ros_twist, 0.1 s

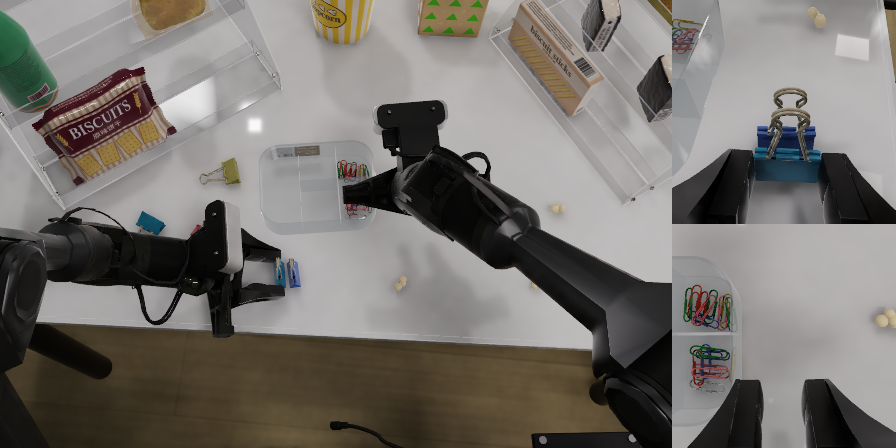R 352 -67 82, 42 5 -91, 12 -99 0, 18. L 260 95 18, 10 -83 -55, -99 -12 1, 31. Camera 7 6 850, 36 1 -93, 4 -100 0

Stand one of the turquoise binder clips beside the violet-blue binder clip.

right_twist: {linear: {x: 0.000, y: 0.000, z: 0.000}, angular: {x: 0.00, y: 0.00, z: 0.00}}
right_gripper: {position: 0.018}
left_twist: {linear: {x: 0.001, y: 0.002, z: -0.005}, angular: {x: 0.00, y: 0.00, z: 0.00}}
left_gripper: {position: 0.028}
